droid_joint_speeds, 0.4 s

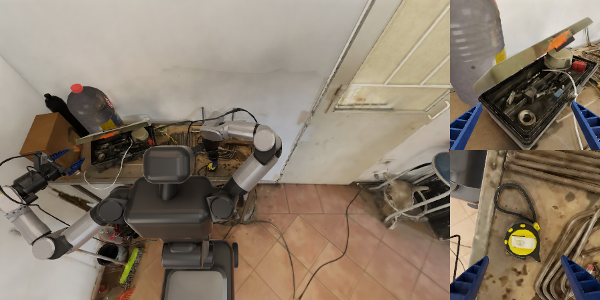R joints 41 -144 -70 -122 53 -70 47, 281 -143 94, -2 9 -100, 96 27 1, 82. L joints 42 57 75 -89 -39 -81 -26, 245 516 215, 85 -46 -24, -47 -88 0, 102. Camera -267 -208 1029, 55 -1 -84, -2 -100 0

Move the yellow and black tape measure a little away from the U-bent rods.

[0.10, -0.32, 0.14, -0.18, 0.36, 0.26, 0.28, 0.20, 0.00, 0.00, 0.00, 0.00, 0.00, 0.00, 0.00, 0.00]
